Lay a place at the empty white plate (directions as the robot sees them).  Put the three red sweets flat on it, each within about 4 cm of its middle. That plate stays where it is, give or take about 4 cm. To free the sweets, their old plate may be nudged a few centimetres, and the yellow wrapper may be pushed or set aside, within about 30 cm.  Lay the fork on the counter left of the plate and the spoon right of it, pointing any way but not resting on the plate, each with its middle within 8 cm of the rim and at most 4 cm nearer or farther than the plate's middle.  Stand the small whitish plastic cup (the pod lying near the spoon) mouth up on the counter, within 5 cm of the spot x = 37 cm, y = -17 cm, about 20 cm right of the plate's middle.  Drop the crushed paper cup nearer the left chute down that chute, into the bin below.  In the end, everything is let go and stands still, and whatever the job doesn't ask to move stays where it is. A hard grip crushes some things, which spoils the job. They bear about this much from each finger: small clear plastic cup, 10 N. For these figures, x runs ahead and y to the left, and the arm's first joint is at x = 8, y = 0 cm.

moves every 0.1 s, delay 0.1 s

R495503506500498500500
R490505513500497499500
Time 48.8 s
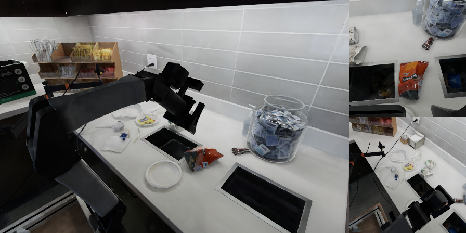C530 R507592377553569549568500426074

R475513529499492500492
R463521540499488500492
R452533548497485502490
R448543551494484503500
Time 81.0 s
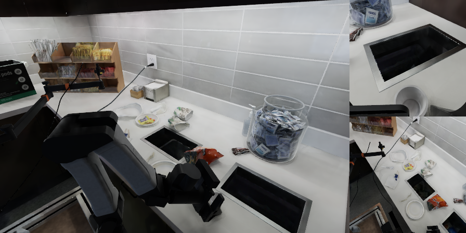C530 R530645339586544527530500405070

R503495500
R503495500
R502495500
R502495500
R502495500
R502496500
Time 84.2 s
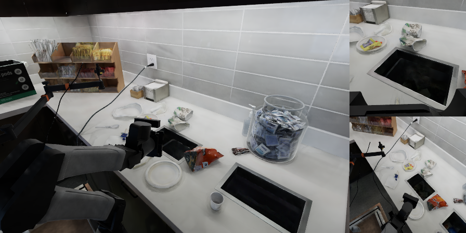C530 R474629392522539590597500477051

R444489565506469497495
R443485568508468497500
R440489567506466497500
R438495564505466498500
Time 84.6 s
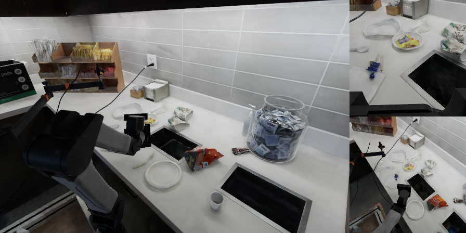C530 R457631409492540592600499509047

R436498561503465498494
R435502558502465499494
R435504556501465499494
R435508552500465499500
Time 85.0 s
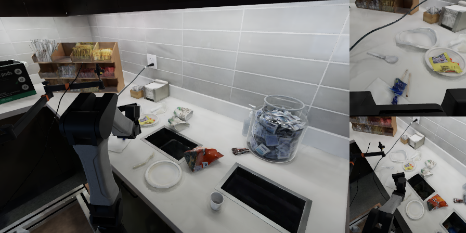C530 R439630430462536585591497541039

R439514545497467499495
R442520538494468498500
R447523531492471498500
R451526526491473498500
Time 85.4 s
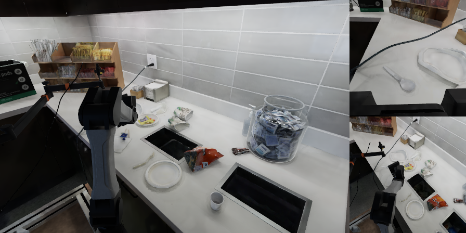C530 R422628450438532572574492567036

R456527520490475498500
R459529516490477498500
R465532513489480498495
R469535511489483499495
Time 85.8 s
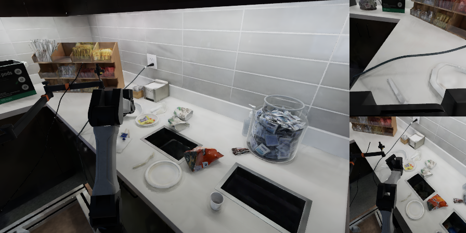C530 R410628463424532557557489582035

R478539503489488499500
R486542495488492499500
R492538489488495499500
R494530491490496499500
